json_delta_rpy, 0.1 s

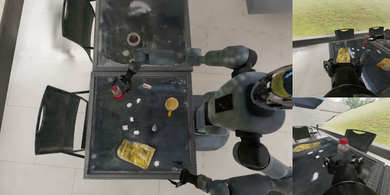R 662 -168 98, 58 70 -42, 77 -64 0, 101. L 303 349 241, 79 -21 -58, -25 -97 0, 102. Camera 445 162 1425, 1 -21 -98, -100 -2 0

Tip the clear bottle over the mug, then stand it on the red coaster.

{"right": {"position": {"x": -9.1, "y": -11.0, "z": 9.5}, "grip": 1.00}}
